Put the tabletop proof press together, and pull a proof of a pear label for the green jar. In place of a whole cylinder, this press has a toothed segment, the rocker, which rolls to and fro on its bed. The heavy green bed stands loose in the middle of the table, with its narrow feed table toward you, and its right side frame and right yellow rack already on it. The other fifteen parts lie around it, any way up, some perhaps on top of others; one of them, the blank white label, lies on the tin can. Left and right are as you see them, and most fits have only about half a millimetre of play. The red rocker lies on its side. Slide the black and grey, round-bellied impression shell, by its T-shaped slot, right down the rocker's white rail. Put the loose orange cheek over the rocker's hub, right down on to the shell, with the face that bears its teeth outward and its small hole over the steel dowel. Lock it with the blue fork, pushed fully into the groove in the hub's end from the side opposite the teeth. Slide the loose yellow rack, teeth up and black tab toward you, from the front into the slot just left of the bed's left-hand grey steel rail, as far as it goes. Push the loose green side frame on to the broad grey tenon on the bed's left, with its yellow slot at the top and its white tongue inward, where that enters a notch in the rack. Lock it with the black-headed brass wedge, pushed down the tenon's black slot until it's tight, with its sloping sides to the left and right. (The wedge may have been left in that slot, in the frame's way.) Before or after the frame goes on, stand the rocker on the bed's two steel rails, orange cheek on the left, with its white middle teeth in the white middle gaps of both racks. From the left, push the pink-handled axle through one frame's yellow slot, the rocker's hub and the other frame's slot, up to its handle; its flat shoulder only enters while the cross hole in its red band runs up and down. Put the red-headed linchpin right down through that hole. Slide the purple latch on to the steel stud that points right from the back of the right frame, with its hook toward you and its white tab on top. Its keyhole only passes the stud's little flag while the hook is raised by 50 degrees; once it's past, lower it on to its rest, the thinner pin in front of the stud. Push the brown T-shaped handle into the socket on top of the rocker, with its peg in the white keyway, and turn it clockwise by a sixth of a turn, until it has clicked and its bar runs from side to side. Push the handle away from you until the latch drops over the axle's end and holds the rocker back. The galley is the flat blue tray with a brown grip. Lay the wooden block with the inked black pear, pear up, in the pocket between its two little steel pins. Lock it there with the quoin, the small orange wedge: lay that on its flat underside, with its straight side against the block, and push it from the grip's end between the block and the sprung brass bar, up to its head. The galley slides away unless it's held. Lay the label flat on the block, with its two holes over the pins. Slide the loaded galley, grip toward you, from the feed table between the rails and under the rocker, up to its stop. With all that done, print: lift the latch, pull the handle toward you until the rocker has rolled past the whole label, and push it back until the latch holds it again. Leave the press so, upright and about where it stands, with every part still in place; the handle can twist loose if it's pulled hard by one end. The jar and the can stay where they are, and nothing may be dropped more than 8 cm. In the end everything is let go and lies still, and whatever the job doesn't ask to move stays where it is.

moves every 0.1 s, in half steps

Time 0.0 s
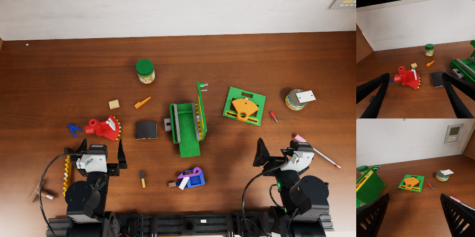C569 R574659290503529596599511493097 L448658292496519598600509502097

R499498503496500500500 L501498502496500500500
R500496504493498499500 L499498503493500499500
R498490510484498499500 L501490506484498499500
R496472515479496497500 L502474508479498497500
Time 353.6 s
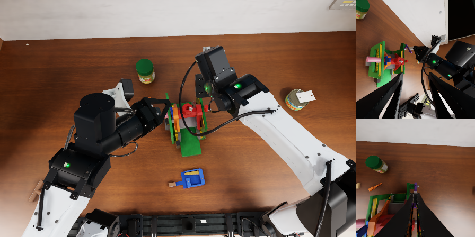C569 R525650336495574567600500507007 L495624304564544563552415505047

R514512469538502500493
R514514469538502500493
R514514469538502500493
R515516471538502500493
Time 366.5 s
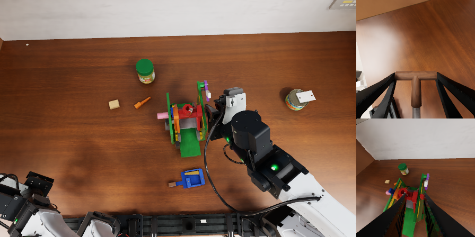C569 R525643312464546581593523529033 L388675261444577530540493592071

R474480482482472528500 L514384524519512502490
R475484485488478521500 L506408522518510505490
R476484482489478523500 L508408521518510505490
R478482482487476524500 L517408518516510501490
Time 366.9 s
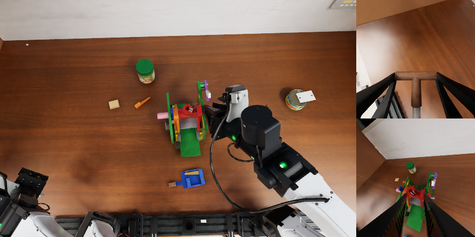C569 R523641310451546574587535535033 L392664263449578536543487589071

R481480483485476525500 L519390522517512503490
R480482485488480521500 L509406520517508508490
R480482481488478521500 L514406520516510506490
R482482480486476522500 L524406518515512499490
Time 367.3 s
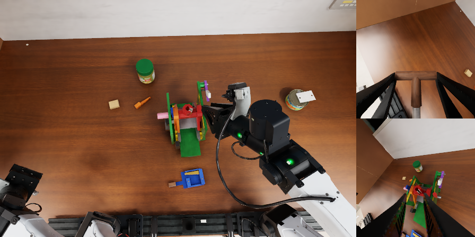C569 R521638308441545567580545540033 L395652264453578541546483587071

R482476480485474525500 L525390521518514500490
R481480483490478520500 L516414519515510504490
R480484481488478521500 L517418518514510502490
R480486481484476523500 L526414517514512498490
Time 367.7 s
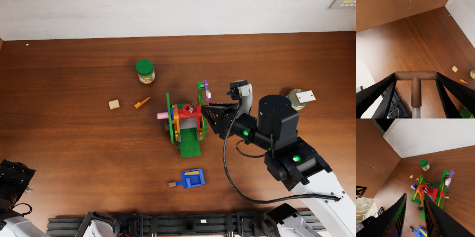C569 R520635307431542560571554544033 L398641266458578546549477584071

R483480482483474526500 L527396520517514499490
R482488484485478520500 L520416519514512502490
R480488481483476521500 L527420520515514499490
R481486478482474524500 L541420521515516495490
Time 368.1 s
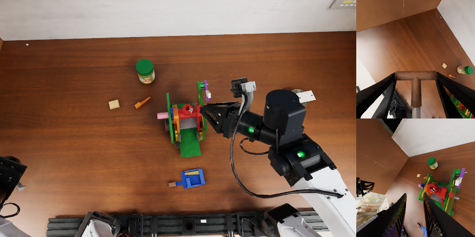C569 R518632305422537551561564547033 L402630267464578550551471581071

R483482482482474524500 L539416521519518498490
R480478476481470529500 L553422528524522495490
R477472475479466534500 L569434534525528488490
R477468471476462538500 L583448540530534484490
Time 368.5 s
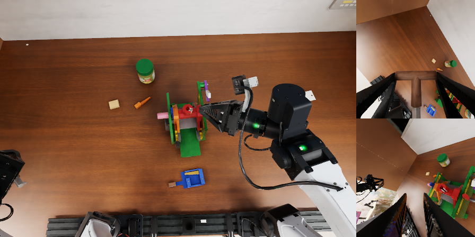C569 R516628303412529539546575548033 L410621270475577559554461574071

R478468468473460537500 L592460545533538482490
R485478472478468528500 L573470536528530489490
R485476472478468528500 L578472534527530487490
R486474471476466529500 L591478532529532482490
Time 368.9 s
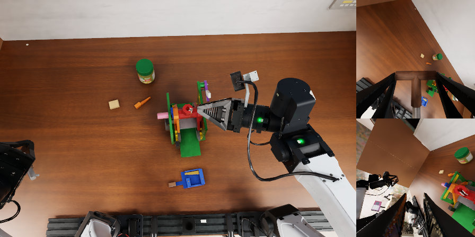C569 R513621300404516524526583550033 L420618275490571569560448561071

R491492476474472521500 L576482526524526484490
R486502476471474518500 L581486526526528479490
R481502478474474519500 L590490531526530475490
R486516480471478514500 L577492523523524478490
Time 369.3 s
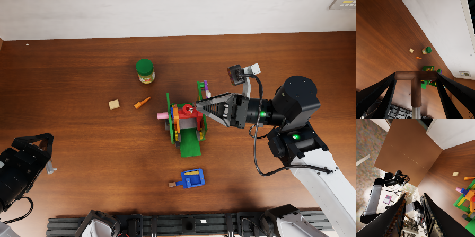C569 R511614298401504513510585551033 L431617279507565576562438547071

R478534482463482506500 L579486522524524475490
R470532483469484506500 L587486525527528474490
R474530488477486502500 L574488520522524476490
R477536493476492500500 L579488518522524472490
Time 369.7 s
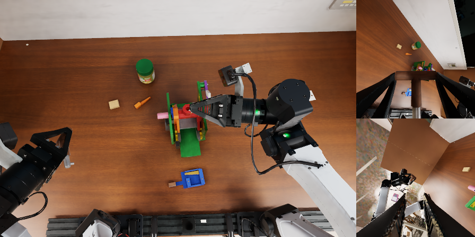C569 R507614296400500506503590544033 L440616283522556580561428533071

R478534495481494498500 L586486523524526471490
R480532496486496498500 L575490513518522474490
R489532501488498497500 L579490509515522466490
R494532505490500498500 L585490515517526465490
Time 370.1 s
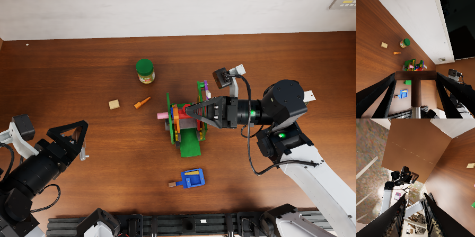C569 R505614295400500504502591542033 L450615287537543582559421515071

R495530504490500498500 L572494508511522468490
R495530504490500498500 L577496503508522465490
R495530504492500497500 L582496510512526465490
R497528504492500497500 L593498509511530462490
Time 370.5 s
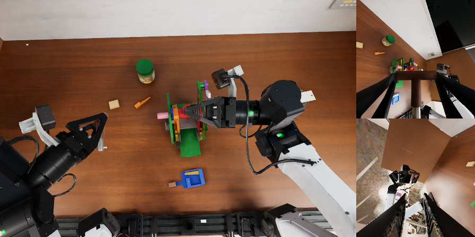C569 R504617295400501503502592539033 L462613291553528580551414496071

R499518503 L591504506504530458490
R500508500 L585506506504528461490
L579510507500526462490
L572510508499524465490
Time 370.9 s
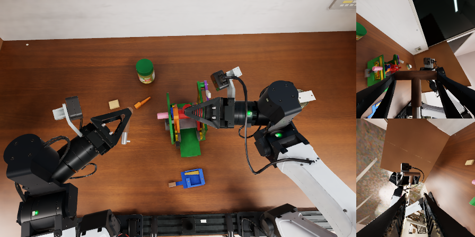C569 R504618296400502504503593538033 L476611294570509570535409477071

L568510512498524468490
L564512514499522470490
L561518517496522473490
L537518509491514482490
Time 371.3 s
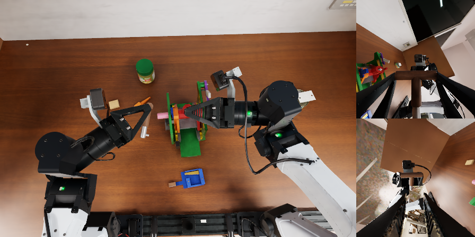C569 R504618296400502504503593538033 L487611297581495559518407468071

L533516509492512484490
L533502504504512485490
L537506504502512486490
L523514502495508489490
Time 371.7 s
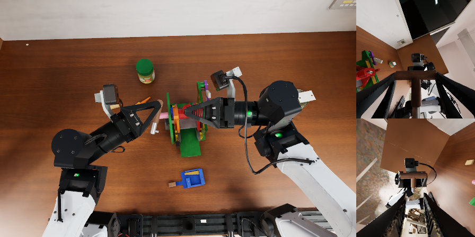C569 R504618296400502504503593538033 L492611298584488553509407464071

L519508502496506491490
L516502501500506491490
L518504500501506493490
L518506500499506494490
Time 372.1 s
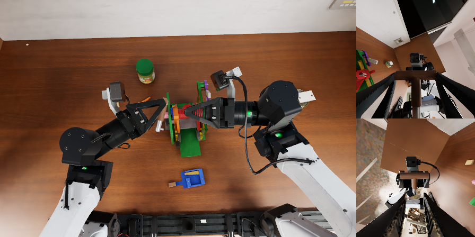C569 R504618296400502504503593538033 L495611300585484550504407463071

L514506498499506494490
L514504498501506493490
L516504497501506493490
L512506497498504496490
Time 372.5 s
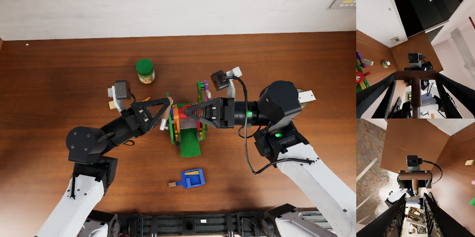C569 R504618296400502504503593538033 L498612300586480546500408461071

L505504496
L502500495
L501500493
L501500493
L501500493
L499500494
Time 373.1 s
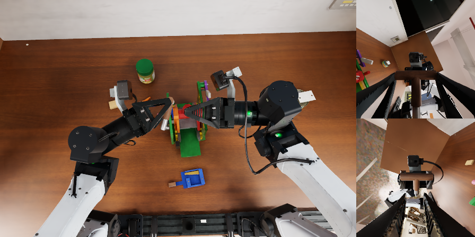C569 R504618296400502504503593538033 L498612300586480546499408462071

L499498494
L500496496
L500496496
hold
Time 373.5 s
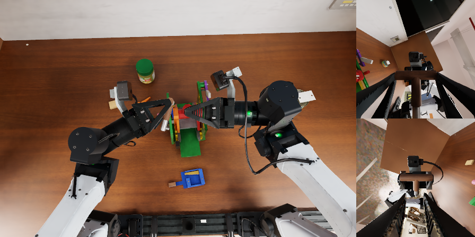C569 R504618296400502504503593538033 L498612300586480546499408462071

hold
hold
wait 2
R485500501503500501500
R471500500504502503500
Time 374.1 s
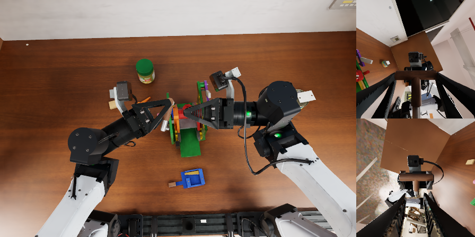C569 R503618295400501502502592538033 L498612300586480546499408462071

R473500504
R475502512
R478502515498506501500
R477498513
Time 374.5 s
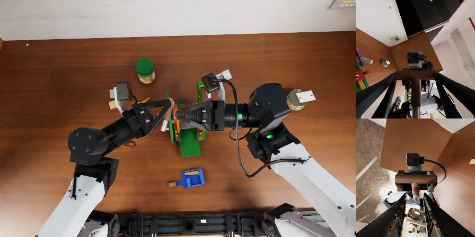C569 R499619294400501502502592538033 L498612300586480546499408462071

R480492514501506502500
R483488515503506501500
R483486515503506501500
R481484516
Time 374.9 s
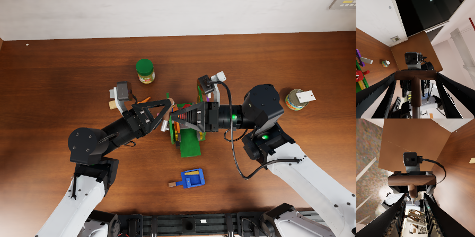C569 R496621294400502503503593536033 L498612300586480546499408462071

R481480516
R487478515504504503500
R492478515504504503500
R495478513504504503500
